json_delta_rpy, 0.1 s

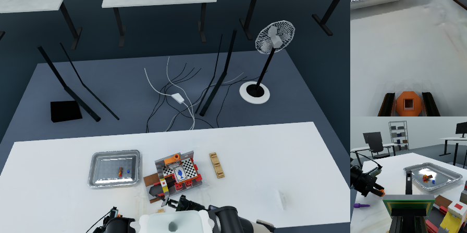R 176 10 178, 41 91 -10, 91 -41 -9, 14. L 153 346 24, 68 -20 -71, -29 -96 0, 31. Camera -96 -14 1426, 57 -3 -82, -8 -100 -2

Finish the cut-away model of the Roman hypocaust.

{"right": {"grip": 0.00}, "left": {"position": {"x": -0.2, "y": 0.2, "z": 0.4}, "grip": 0.00}}
